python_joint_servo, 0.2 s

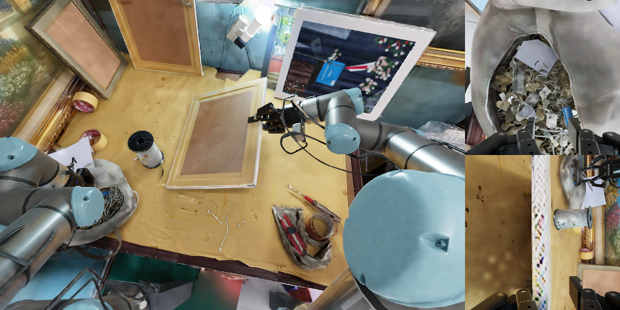R joints 82 -66 105 -121 -31 -11, 600 -22 164, 4 86 -51, 2 51 86, 44. L joints 98 -101 139 -128 -90 88, 303 477 88, 0 0 -100, 99 17 0, 44. Camera 153 6 776, 46 5 -89, 11 -99 0
right.servo_j([1.425, -1.146, 1.837, -2.104, -0.550, -0.185])
right.gripper.move(0.044)
left.servo_j([1.708, -1.765, 2.430, -2.233, -1.573, 1.539])
left.gripper.move(0.044)

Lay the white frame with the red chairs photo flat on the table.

right.servo_j([1.358, -1.028, 1.884, -2.094, -0.468, -0.370])
right.gripper.move(0.045)
